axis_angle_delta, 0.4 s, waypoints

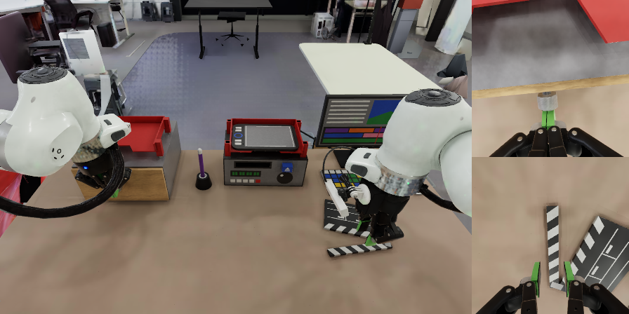R 373 -291 65, 0 0 -100, 99 13 0, 34. L 494 319 89, 20 1 -98, -1 -100 -1, 0. Camera -9 15 598, 78 -1 -62, -1 -100 0

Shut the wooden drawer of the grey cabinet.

right position: 0.0 0.0 0.0; gripper: 3.4
left position: -0.9 0.0 1.8; rotation: -0.11 -0.99 -0.08 0.7; gripper: 2.6
